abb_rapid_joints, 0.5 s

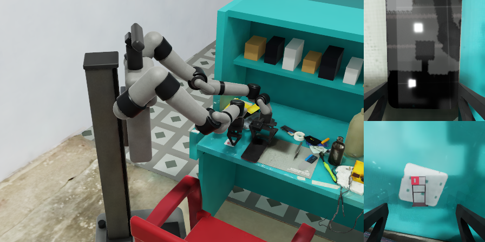R joints -43 0 -65 -68 -49 -13 -76, 475 117 28, -1 2 -100, 34 94 2, 77. L joints -36 -7 12 -42 -82 -44 -85, 598 92 32, -13 -23 -96, -78 63 -4, 78. Torso joints 556. Base. Camera 28 -1476 1248, 10 82 -56, 99 -12 0
T_ROB_R: MoveAbsJ [-42.6,0.3,-64.6,-68.1,-48.7,-13.0,-76.1], vmax, fine, tool0;
T_ROB_R: g_MoveTo 76.7;
T_ROB_L: MoveAbsJ [-36.2,-7.2,11.6,-42.0,-81.8,-44.2,-85.4], vmax, fine, tool0;
T_ROB_L: g_MoveTo 78.2;
Set_torso [556.3];
Set_base [0.0,0.0,0.0];

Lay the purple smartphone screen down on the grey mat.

T_ROB_R: MoveAbsJ [-44.9,20.5,-66.5,-92.6,-40.8,-9.7,-70.6], vmax, fine, tool0;
T_ROB_R: g_MoveTo 90.0;
T_ROB_L: MoveAbsJ [-38.1,-2.9,4.2,-40.9,-69.7,-46.3,-77.4], vmax, fine, tool0;
T_ROB_L: g_MoveTo 38.0;
Set_torso [554.7];
